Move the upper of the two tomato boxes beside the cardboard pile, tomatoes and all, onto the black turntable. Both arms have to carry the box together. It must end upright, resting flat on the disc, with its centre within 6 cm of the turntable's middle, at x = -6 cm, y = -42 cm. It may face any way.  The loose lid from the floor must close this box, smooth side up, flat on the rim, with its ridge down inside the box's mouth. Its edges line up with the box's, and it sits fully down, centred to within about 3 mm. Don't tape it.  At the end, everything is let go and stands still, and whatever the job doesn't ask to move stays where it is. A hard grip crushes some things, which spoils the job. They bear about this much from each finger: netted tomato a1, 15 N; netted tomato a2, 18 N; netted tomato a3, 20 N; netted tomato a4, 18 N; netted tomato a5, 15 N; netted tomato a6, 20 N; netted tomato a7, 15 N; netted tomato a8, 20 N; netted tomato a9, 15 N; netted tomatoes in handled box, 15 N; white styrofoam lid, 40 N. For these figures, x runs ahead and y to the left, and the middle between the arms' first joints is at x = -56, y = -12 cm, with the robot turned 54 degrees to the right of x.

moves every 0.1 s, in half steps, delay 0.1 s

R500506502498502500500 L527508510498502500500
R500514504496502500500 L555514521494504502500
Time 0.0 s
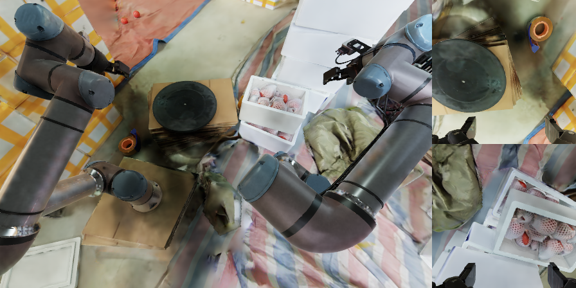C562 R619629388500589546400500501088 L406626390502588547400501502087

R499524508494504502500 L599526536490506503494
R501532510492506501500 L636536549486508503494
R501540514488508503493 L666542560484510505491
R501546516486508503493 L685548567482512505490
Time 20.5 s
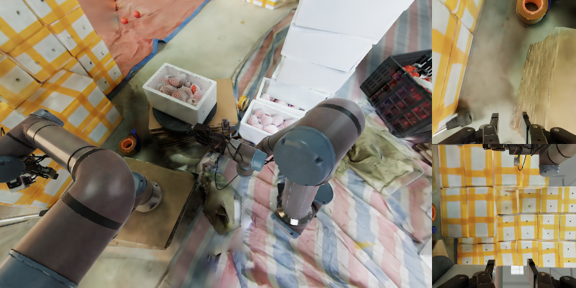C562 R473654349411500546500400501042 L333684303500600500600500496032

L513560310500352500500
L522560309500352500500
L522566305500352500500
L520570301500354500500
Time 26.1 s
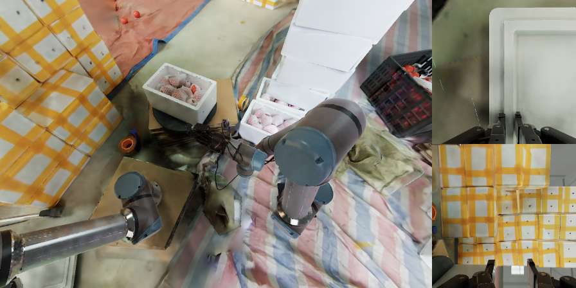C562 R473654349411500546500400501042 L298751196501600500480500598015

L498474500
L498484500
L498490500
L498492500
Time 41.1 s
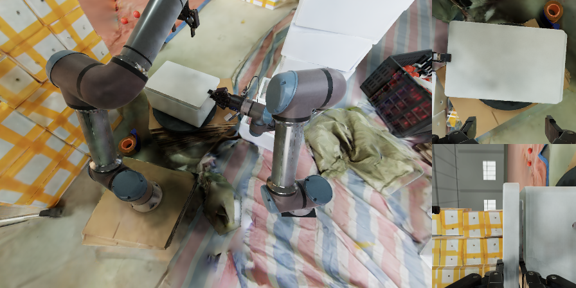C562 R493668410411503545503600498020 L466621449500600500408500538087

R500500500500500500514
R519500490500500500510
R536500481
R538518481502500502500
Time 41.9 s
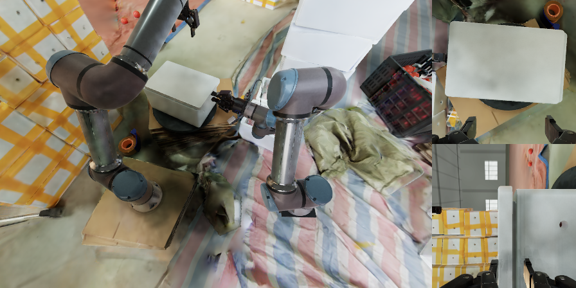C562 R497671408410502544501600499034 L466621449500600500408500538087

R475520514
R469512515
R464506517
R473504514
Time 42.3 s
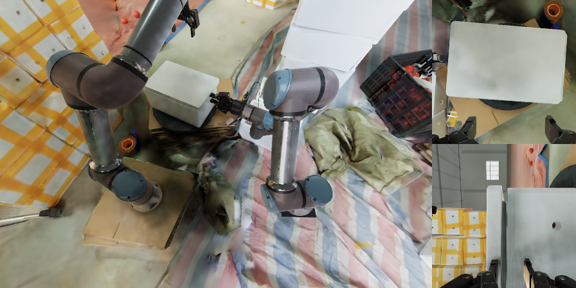C562 R495674409410501545500600499034 L466621449500600500408500538087

R481502509
R490500505
R494500502
hold
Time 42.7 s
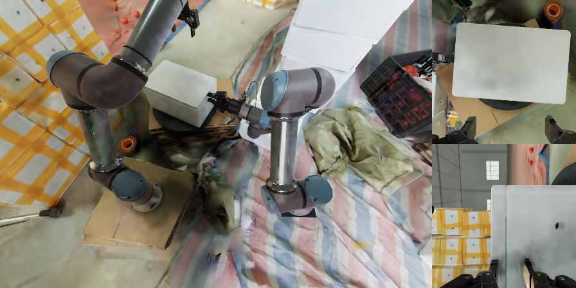C562 R492675410410501544500600499034 L466621449500600500408500538087

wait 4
R523500490
R544498479
R561484471500500502519
R571468466502502502519
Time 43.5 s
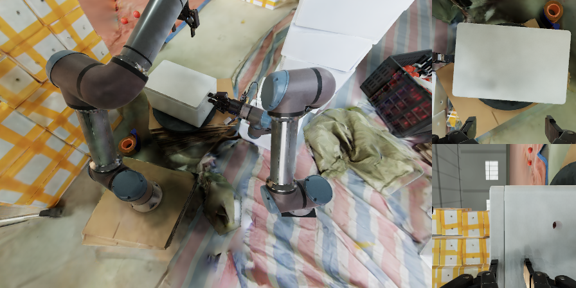C562 R494675409410501544500600499034 L466621449500600500408500538087

R569458466502502502536
R563450467502500500536
R557446471502500500540
R552444472500500500534
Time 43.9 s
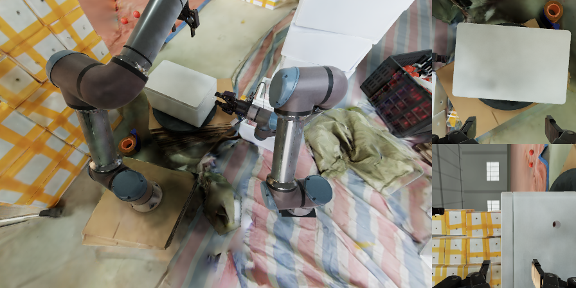C562 R502671406411500545500600499060 L466621449500600500408500538087

R540458479500500500521
R527470486500500500517
R517482491
R508490495
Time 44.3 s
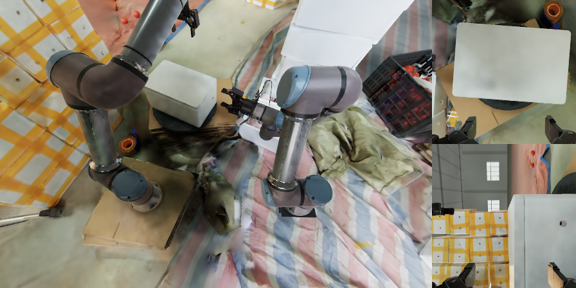C562 R507666403411500545500600499088 L466621449500600500408500538087

R504494496
R502496498
hold
hold
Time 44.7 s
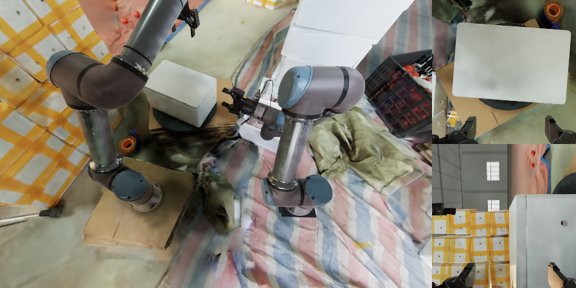C562 R507665403411500545500600499088 L466621449500600500408500538087

hold
hold
hold
hold
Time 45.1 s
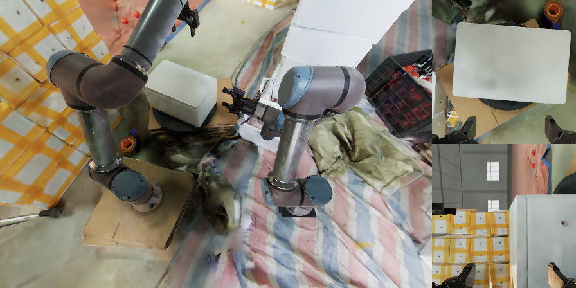C562 R508664403411500545500600499088 L466621449500600500408500538087

hold
hold
hold
hold
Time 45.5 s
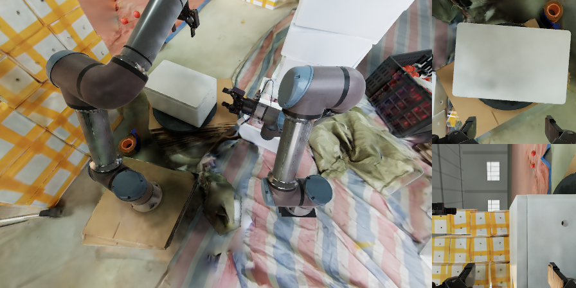C562 R508664403411500545500600499088 L466621449500600500408500538087

hold
hold
hold
hold
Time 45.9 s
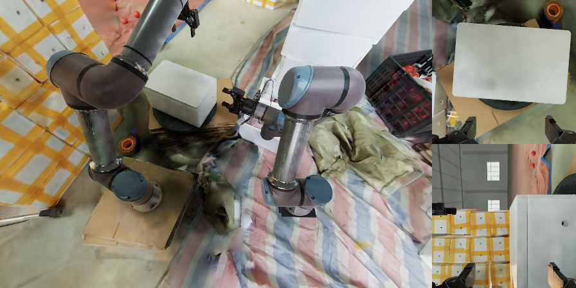C562 R508664403411500545500600499088 L466621449500600500408500538087

done
